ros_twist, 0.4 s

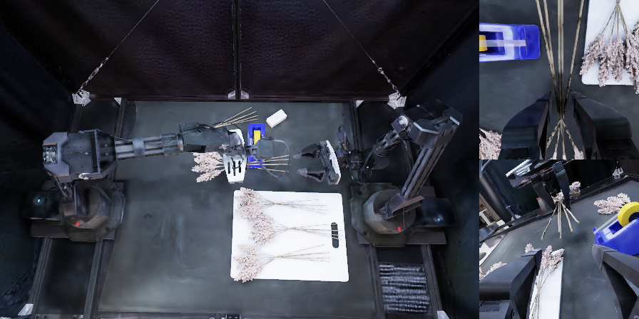R 135 -190 118, -4 100 3, 93 5 -37, 54. L 123 -11 119, 2 -24 -97, -100 -6 -1, 16. Camera -168 -18 971, 34 1 -94, 2 -100 0

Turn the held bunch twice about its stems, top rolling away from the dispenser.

right_twist: {linear: {x: -0.004, y: 0.082, z: 0.002}, angular: {x: -0.10, y: 1.88, z: 0.07}}
right_gripper: {position: 0.046}
left_twist: {linear: {x: 0.000, y: 0.000, z: 0.000}, angular: {x: 0.00, y: 0.00, z: 0.00}}
left_gripper: {position: 0.000}
